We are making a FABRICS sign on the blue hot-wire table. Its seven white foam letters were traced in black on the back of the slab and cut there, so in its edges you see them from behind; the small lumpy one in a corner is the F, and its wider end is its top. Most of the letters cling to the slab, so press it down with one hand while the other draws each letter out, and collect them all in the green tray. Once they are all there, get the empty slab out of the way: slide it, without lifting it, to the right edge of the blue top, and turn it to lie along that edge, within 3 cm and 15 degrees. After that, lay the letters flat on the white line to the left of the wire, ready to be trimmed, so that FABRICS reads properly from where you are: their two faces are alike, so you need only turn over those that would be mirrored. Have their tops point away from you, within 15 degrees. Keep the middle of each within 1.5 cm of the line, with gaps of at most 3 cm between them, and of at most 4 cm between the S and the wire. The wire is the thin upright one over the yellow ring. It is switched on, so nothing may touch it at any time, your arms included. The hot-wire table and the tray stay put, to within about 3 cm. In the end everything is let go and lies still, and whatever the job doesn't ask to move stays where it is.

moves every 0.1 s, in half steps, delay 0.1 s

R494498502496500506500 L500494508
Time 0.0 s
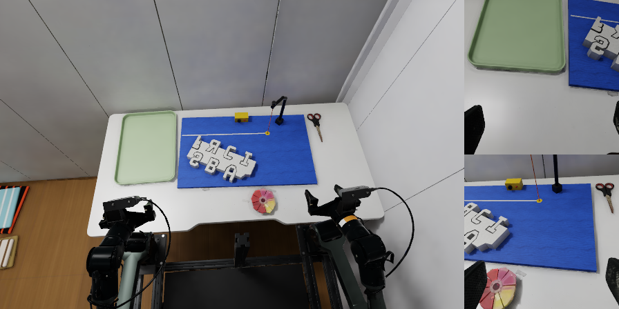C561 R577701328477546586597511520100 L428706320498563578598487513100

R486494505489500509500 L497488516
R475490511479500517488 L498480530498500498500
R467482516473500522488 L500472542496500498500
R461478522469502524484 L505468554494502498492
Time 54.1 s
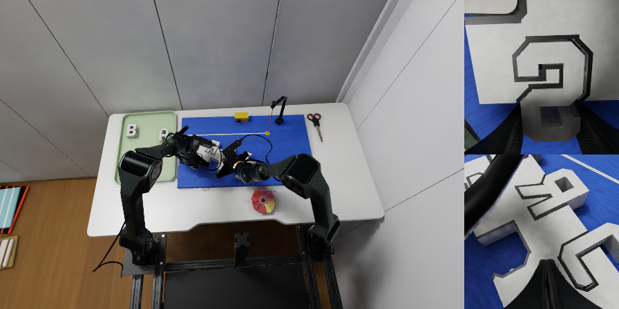C561 R497755382453567557577499564000 L464760380503600508592500461038

R552610439467498474500
R552610439467498476500
R552610439465498476500
R554610439465500476500
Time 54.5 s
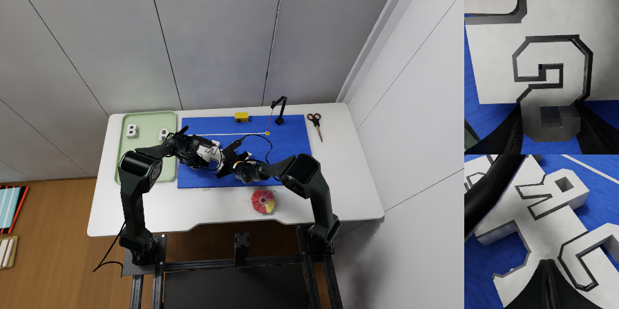C561 R497755382453567557577499564000 L464760380503600508592500461038

R554612439467498474500
R552610439467498474500
R554610439467498474500 L506490498
R552610439467498474500 L510482499
R552610439467500474500 L508466498
R552610439467498474500 L510450499
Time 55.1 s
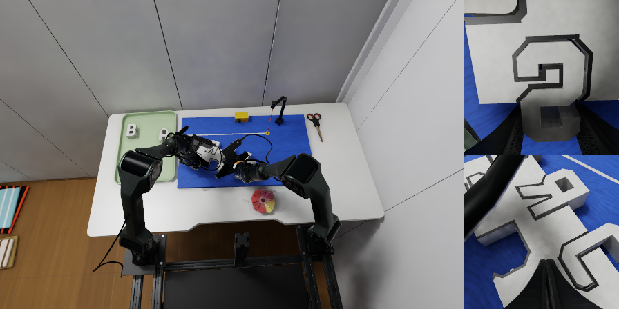C561 R497755382453567557577499564000 L464760380503600508592500461038

R552610439467498476500 L510442499
R554610439465500476500 L510438501
R554612439465500476500 L510450503
R554610439467498474500 L510462505
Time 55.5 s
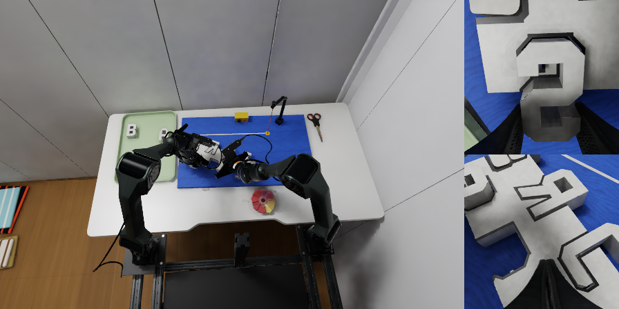C561 R497755382453567557577499564000 L464755380502600506593500462038

R554610439467498474500 L510470507
R554610439467500474500 L512470507
R554610439467498474500 L512472507
R554610439467498474500 L512472507
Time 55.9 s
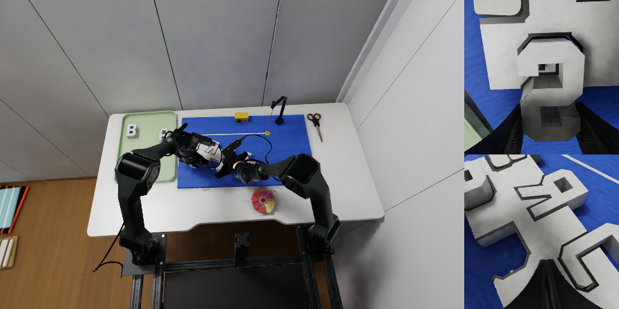C561 R497755382453567557577499564000 L464754380502600506593500462038

R554610439465500476500 L510476507
R554610439465500476500 L506490504
R554610439465500476500 L500504498
R556610439467498476500 L498508496
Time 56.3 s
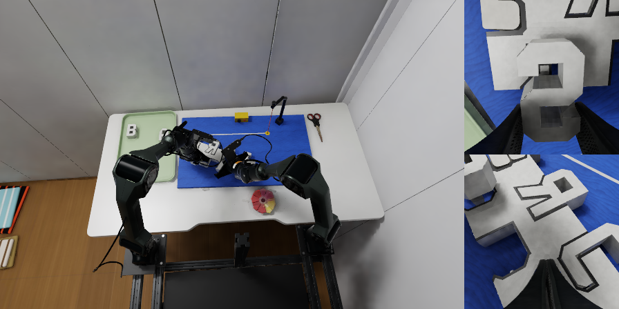C561 R497755382453567557577499564000 L466750381503600509592500461038

R554610439467498476500 L498508496
R556610439467500474500 L498508498
R556610439467500474500 L498506498
R554610439467498474500 L498506496
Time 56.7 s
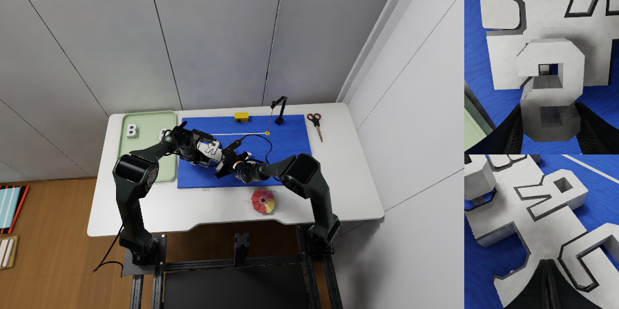C561 R497755382453567557577499564000 L466750381503600509592500461038

R554610439467498476500 L498506496
R554610439467500476500 L498506498
R556610439465500474500 L498506498
R556610439467498474500 L498504498
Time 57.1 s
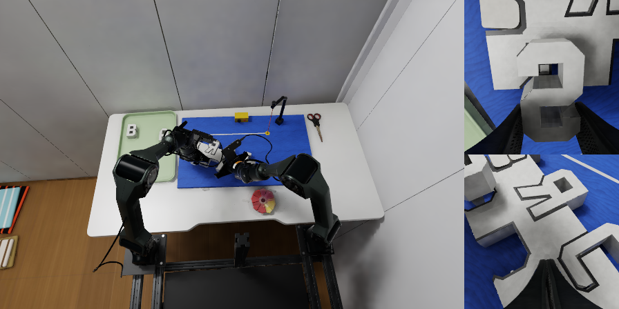C561 R497755382453567557577499564000 L465751381503600509592500461038

R554612439467498474500
R554612439465500474500
R556610439467500474500
R554610439467498474500 L494486498
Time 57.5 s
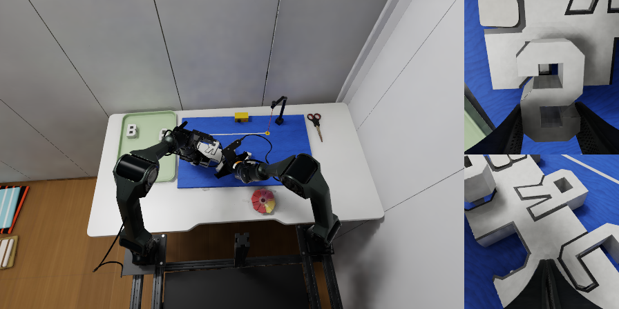C561 R497755382453567557577499564000 L465751381503600508592500461038

R554612439465498476500 L488472497500496500490
R554610439465500476500 L460470494500486500490
R556610439465500476500 L434470494502476500490
R556612439467498474500 L438478496502476498490
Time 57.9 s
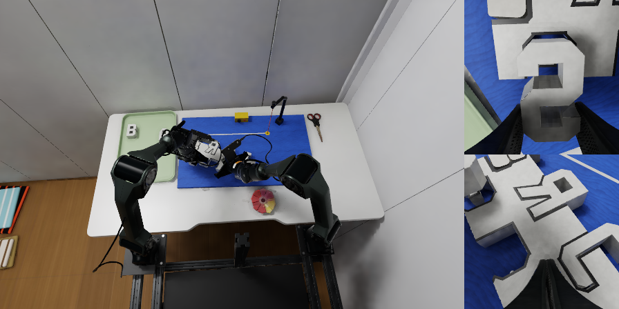C561 R496755382453567557577499564000 L461748379502600507594500466038

R554610439467498474500 L432486494502476498490
R556610439467498474500 L426492494504476498490
R556610439467498474500 L418494491504474498490
R554610439467498474500 L442494501506480498490
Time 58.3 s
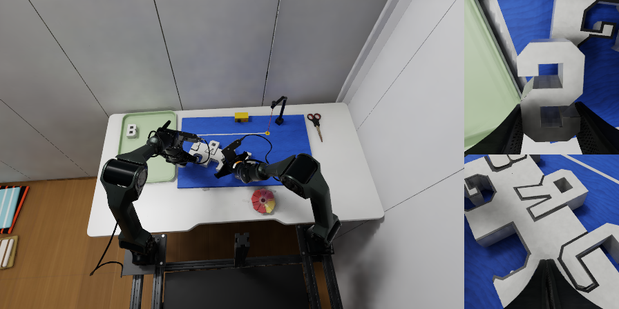C561 R496755382453567557577499564000 L448748376501600505598500479038

R556610439467500474500 L442496505506480498490
R556610439467498474500 L436500504508478498490
R554610439467498476500 L430502502508476498490
R554610439467500476500 L428512502508472498490
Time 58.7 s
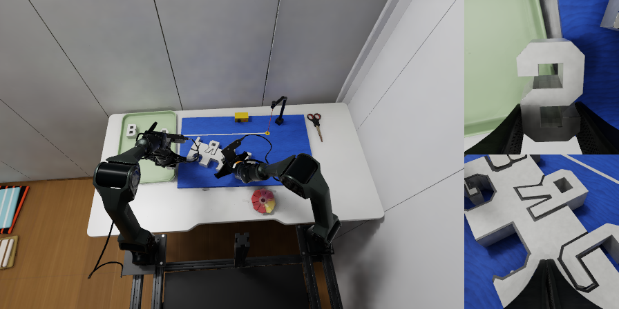C561 R496755382453567557577499564000 L438750374501600505600500492038

R556610439465500476500 L436520502506472498490
R556610439467498474500 L456514505506480500490
R556612439467498474500 L475524509506488500490
R556612439467498474500 L489534509506494500490
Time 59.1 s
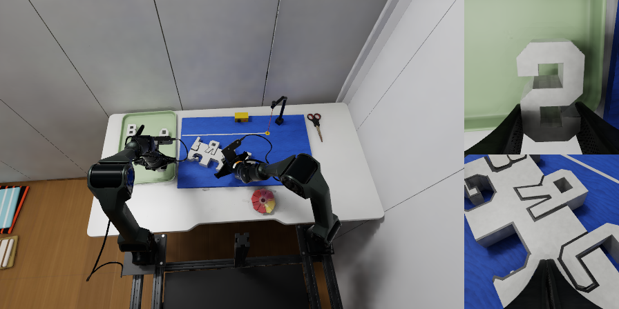C561 R496755382453567557577500564000 L430753373500600506600499504038

R556610439467500474500 L493538510
R556610439467500474500 L495530510
R554610439467498474500 L495524510
R554610439467498476500 L495520510
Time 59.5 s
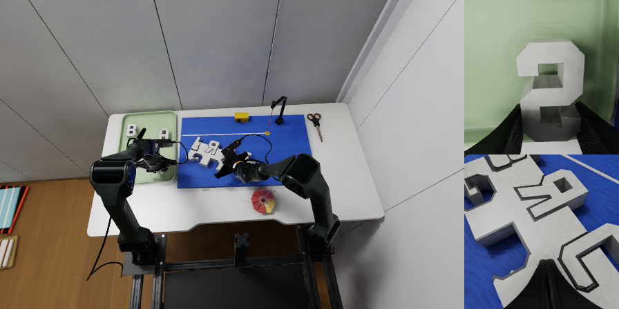C561 R496755382453567557577499564000 L430758373500600507600499504038

R556610439467498476500 L498518508
R556610439465500476500 L498518508
R556612439467500474500 L498516508
R556610439467500474500 L498516508
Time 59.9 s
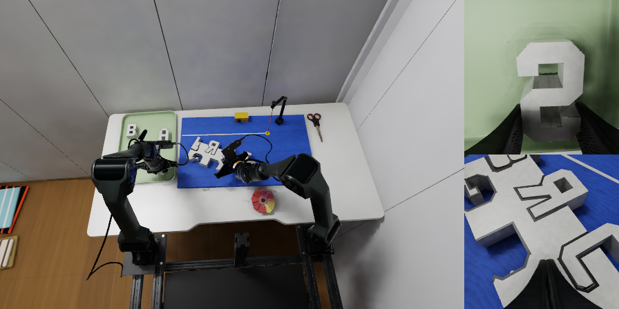C561 R496755382453567557577500564000 L429761374500600507600499504038

R554610439467498474500 L498512508
R556610439467498474500 L498508508
R556610439467498474500 L498504508
R554610439467500474500 L498502506
